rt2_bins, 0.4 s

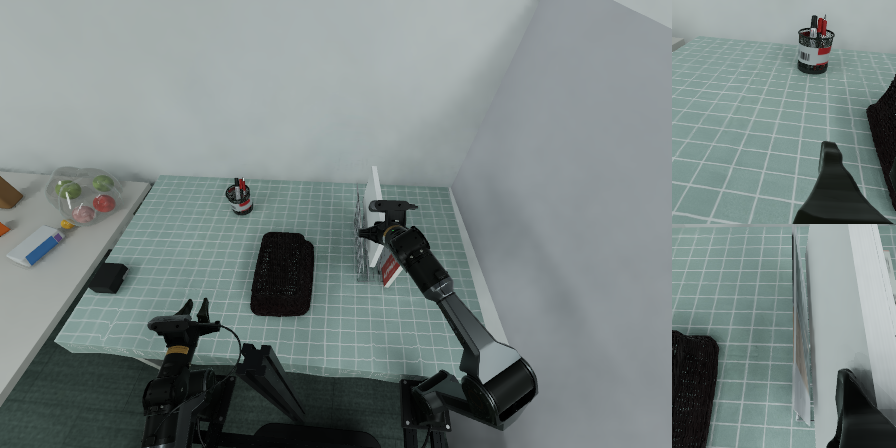R 348 -162 308, 73 9 -68, 6 -100 -7, 14. L 178 317 170, 96 11 -24, 11 -99 -1, 34. Camera -113 -39 904, 62 0 -79, 3 -100 3

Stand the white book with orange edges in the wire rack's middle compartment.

0 128 128 128 128 128 128 255 128 128 128 128 128 128 169
